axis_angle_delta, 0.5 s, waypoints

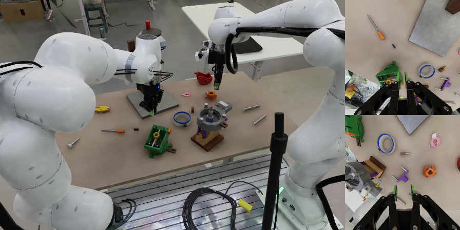R 489 -245 151, -20 10 -98, 90 -39 -22, 45. L 408 85 134, 2 -2 -100, 63 -78 3, 18. Camera -397 231 834, 72 -21 -66, -28 -96 0

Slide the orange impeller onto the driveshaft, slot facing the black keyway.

right position: 5.2 -0.9 -4.9; rotation: -0.50 -0.22 0.84 32.3; gripper: 5.2
left position: 0.1 -0.1 0.0; rotation: -0.36 -0.71 0.61 0.2; gripper: 1.8
